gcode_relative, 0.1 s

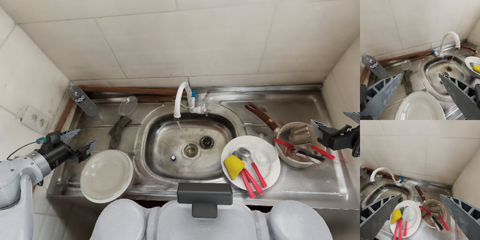R 250 -303 413, 79 21 -57, 25 -97 -2, 82. L 259 392 290, 76 -34 -55, -41 -91 0, 83. Camera 1 -2 882, 47 12 -88, 4 -99 -11

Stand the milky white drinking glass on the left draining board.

T2 G91 G1 X0.6 Y-7.7 Z1.2 A0.8 B0.5 C-1.3 S42.9
